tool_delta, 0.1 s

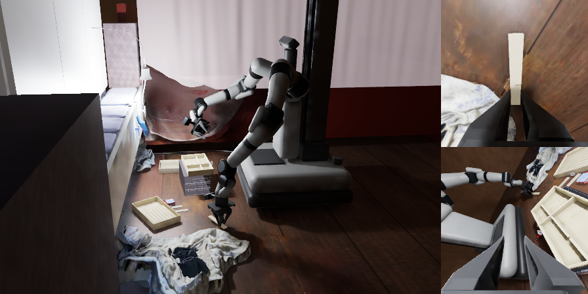R -79 661 1990, 39 22 -89, -55 84 -3, 37. L 4 887 1485, 0 100 0, 82 0 58, 17. Camera 913, 0 34 94, 100 0 0

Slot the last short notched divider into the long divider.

R500500500500500500501 L501496477501500500493
